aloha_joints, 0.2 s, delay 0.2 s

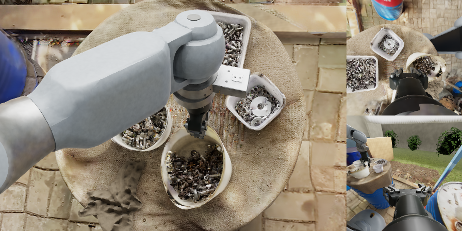R joints -143 47 111 122 54 -30 -48, 309 -457 214, 76 31 -57, 39 -92 2, 102. L joints 136 73 -74 -81 -54 32 65, 453 89 56, -21 3 -98, -96 17 21, 33. Camera 299 4 881, 22 17 -96, 3 -98 -17
[2.372, 1.276, -1.286, -1.406, -0.946, 0.560, 1.126, 0.32, -2.491, 0.819, 1.935, 2.124, 0.951, -0.527, -0.839, 1.00]

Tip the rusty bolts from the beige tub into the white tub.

[2.381, 1.292, -1.254, -1.415, -0.975, 0.549, 1.082, 0.00, -2.491, 0.819, 1.935, 2.124, 0.951, -0.527, -0.839, 1.00]
